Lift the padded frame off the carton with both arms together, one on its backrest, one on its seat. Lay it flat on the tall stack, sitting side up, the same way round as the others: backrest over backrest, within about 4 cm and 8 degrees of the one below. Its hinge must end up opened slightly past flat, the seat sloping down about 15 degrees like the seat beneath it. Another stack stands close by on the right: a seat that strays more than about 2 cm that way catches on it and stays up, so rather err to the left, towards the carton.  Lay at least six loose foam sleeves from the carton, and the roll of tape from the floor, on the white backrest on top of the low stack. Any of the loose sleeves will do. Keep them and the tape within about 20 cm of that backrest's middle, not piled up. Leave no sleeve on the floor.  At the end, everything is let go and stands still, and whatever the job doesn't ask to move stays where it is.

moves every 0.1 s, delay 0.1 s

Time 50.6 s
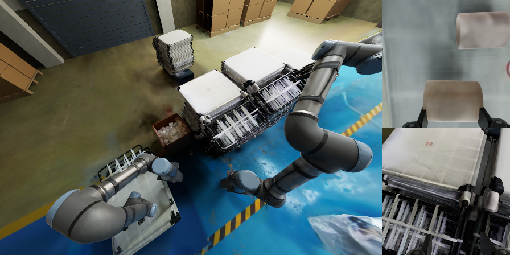C560 R658624410453580538563501577060 L380793205502600497438504579062

L500503499
L500502499
L500501498
hold
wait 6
L500501501500500500518
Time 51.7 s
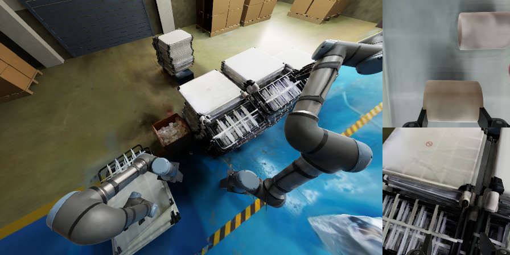C560 R658624410453580538563501577060 L380794204502600497438504578062

L500500501500500500518
L500499501500500500518
L500498500500500500518
L499489500500500500514
L499479500
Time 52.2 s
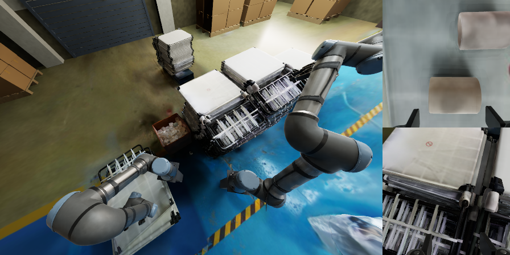C560 R658624410453580538563501577060 L380794204502600497438504578080

L498469501
L498462503
L491466520501500499500
L484473537502499498500
L477484563502498497500
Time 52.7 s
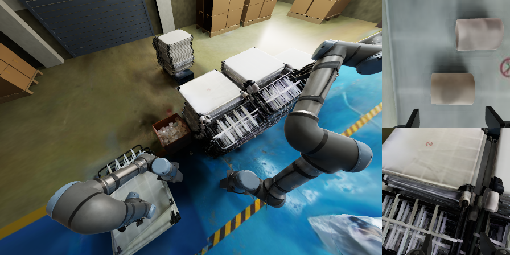C560 R658624410453580538563501577060 L379786205502600497438503578080

L472493584503497496500
L475501601503496494500
L479506612502496493500
L488508617501496493500
L495509620500496492500
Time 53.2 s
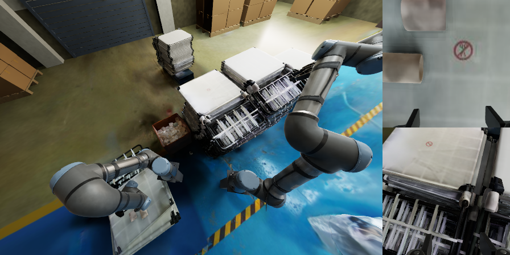C560 R658624410453580538563501577060 L371784230507600501436504576080

L502510621499496493500
L507510622499497493500
L510509622498497495500
L512509622498498496500
L513509621498498498495
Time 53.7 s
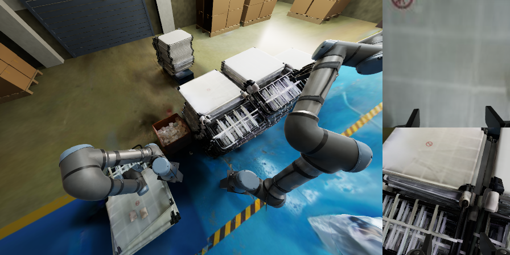C560 R658624410453580538563501577060 L369787266514599501433509574080

L513509622498499499495
L514509621499499500494
L515510622500500501490
L517510621502500502500
L520511621503501503500
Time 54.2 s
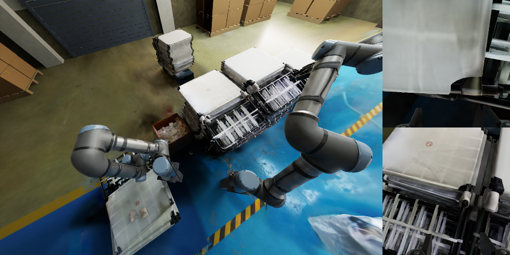C560 R658624410453580538563501577060 L372790303515599500432510573074

L524512621504501502500
L526513620504501502500
L529515619504500502500
L532516619503500502500
L533519618502499503500
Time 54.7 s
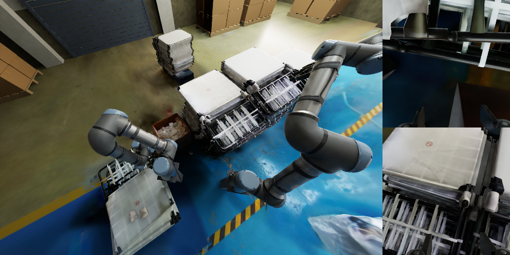C560 R658624410453580538563501577060 L377794339512599503433506574070

L533521618502498504500
L532523618502497505500
L531525617502497506500
L530527617502496507500
L528528617502495508500
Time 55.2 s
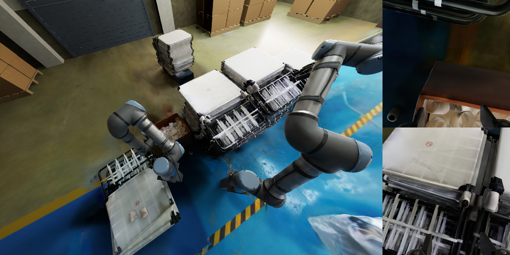C560 R658624410453580538563501577060 L385800374507600505431501572070

L529528617502494509495
L531529616503494509495
L537529614504494509495
L543529611505494508490
L547529601506494507500
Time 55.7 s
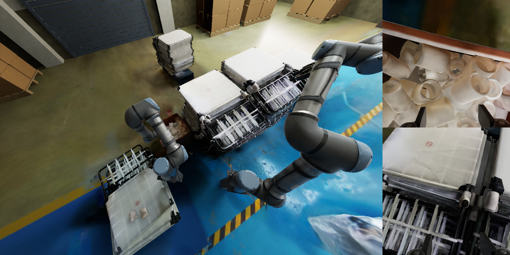C560 R658624410453580538563501577060 L393809409498600508427493568065

L549529592506494506500
L543531573505495505500
L536532558504496504505
L525540539503498503505
L515547524502499502505
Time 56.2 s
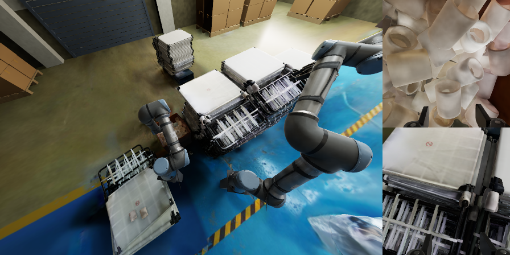C560 R658624410453580538563501577060 L405818435491599513424485563060

L508545514501499501505
L503541508
L501529504
L501518502
L501509501
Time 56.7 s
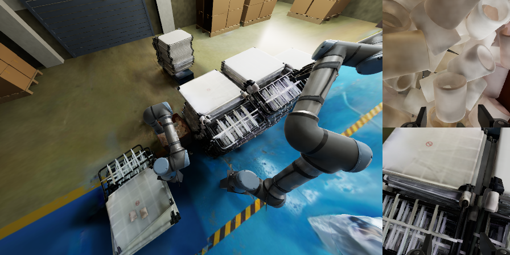C560 R658624410453580538563501577060 L407830440490599514423484562065

L501504501
hold
hold
hold
hold
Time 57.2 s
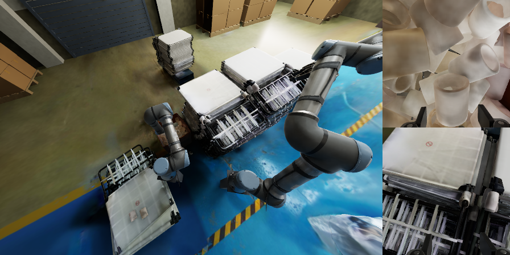C560 R658624410453580538563501577060 L407833440490599514423484562065

L500498500
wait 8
L500503500
L499505501
L499507501
L499510502
L499511502
